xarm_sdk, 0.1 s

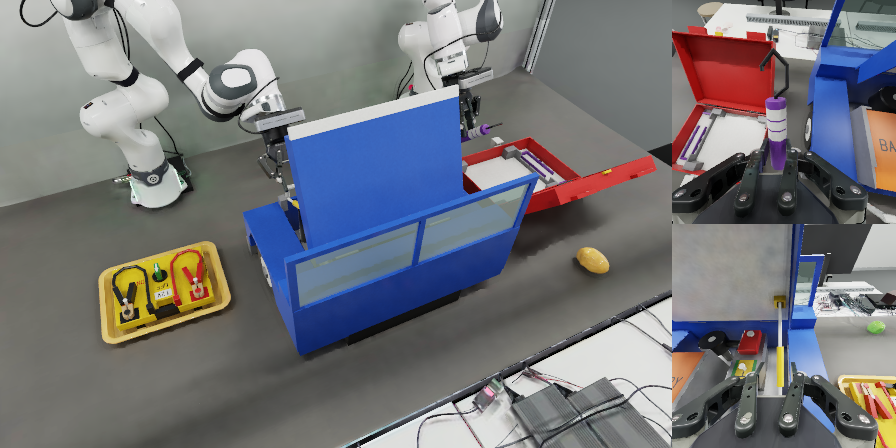R 475 -190 306, 75 0 -66, 0 -100 0, 42. L 434 371 282, 52 10 -85, 20 -98 1, 28. Camera 1335 -459 1077, -64 29 -71, 41 91 0
right.set_servo_cartesian([474.6, -190.0, 306.1, -179.7, -48.9, -0.1])
right.set_gripper_position(417)
left.set_servo_cartesian([434.2, 371.4, 282.1, 179.5, -31.8, 11.6])
left.set_gripper_position(284)

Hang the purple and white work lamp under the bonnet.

right.set_servo_cartesian([474.5, -190.0, 306.1, -179.6, -48.9, -0.2])
right.set_gripper_position(424)
left.set_servo_cartesian([430.3, 338.4, 298.4, 179.0, -37.1, 10.0])
left.set_gripper_position(0)
